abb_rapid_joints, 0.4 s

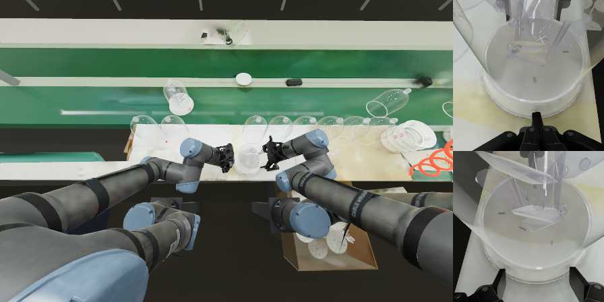R joints -67 -88 -156 -16 120 -70, 271 -190 25, -5 52 -85, 100 8 -1, 76. L joints -104 -91 -151 -17 60 68, 257 -32 33, 4 -52 -85, -100 -9 1, 0. Camera 71 -1 755, 33 0 -94, 0 -100 1
T_ROB_R: MoveAbsJ [-67.4,-87.6,-156.2,-16.0,120.1,-69.5], vmax, fine, tool0;
T_ROB_R: g_MoveTo 75.9;
T_ROB_L: MoveAbsJ [-103.7,-90.5,-151.5,-17.3,60.1,68.0], vmax, fine, tool0;
T_ROB_L: g_MoveTo 0.4;

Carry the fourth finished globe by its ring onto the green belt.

T_ROB_R: MoveAbsJ [-67.4,-83.6,-155.3,-20.7,120.5,-69.8], vmax, fine, tool0;
T_ROB_R: g_MoveTo 75.2;
T_ROB_L: MoveAbsJ [-103.7,-87.2,-150.4,-21.1,59.8,68.0], vmax, fine, tool0;
T_ROB_L: g_MoveTo 0.0;
